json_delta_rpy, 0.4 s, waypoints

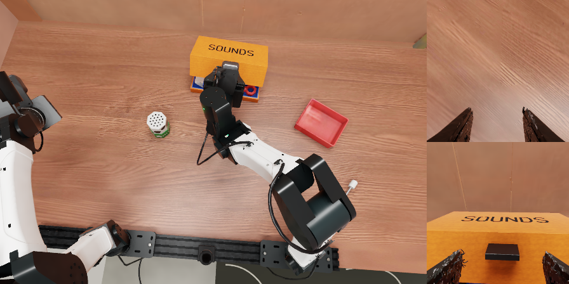R 470 -18 179, 98 -7 -21, -7 -100 -2, 61. L 296 439 218, 48 41 -78, 65 -76 -1, 38. Camera 56 -8 814, 32 2 -95, 7 -100 1

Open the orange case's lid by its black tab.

{"right": {"position": {"x": 44.6, "y": -8.1, "z": -37.0}, "rotation": {"roll": 0.2, "pitch": -0.3, "yaw": -2.0}, "grip": 0.63}, "left": {"position": {"x": -0.9, "y": -0.5, "z": 2.1}, "rotation": {"roll": 0.1, "pitch": -0.5, "yaw": 0.1}, "grip": 0.39}}
